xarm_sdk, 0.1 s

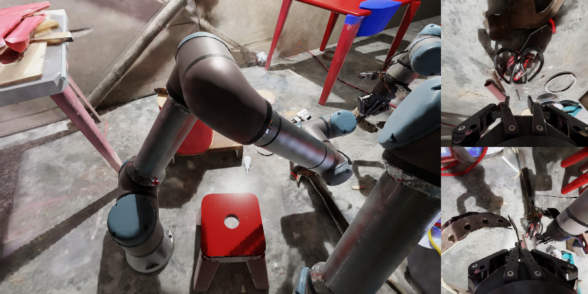R 665 -212 220, -10 22 -97, -42 88 24, 1. L 637 -37 74, 53 30 -79, -48 88 0, 45. Camera -123 6 733, 62 28 -73, 42 -91 0
right.set_servo_cartesian([664.8, -212.3, 219.6, 166.0, 0.2, -154.5])
right.set_gripper_position(12)
left.set_servo_cartesian([636.6, -36.6, 73.8, 179.7, 37.7, -151.5])
left.set_gripper_position(441)

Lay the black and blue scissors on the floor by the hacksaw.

right.set_servo_cartesian([664.6, -212.3, 219.4, 166.1, 0.2, -154.5])
right.set_gripper_position(0)
left.set_servo_cartesian([640.3, -32.4, 62.1, 179.8, 37.7, -150.9])
left.set_gripper_position(438)
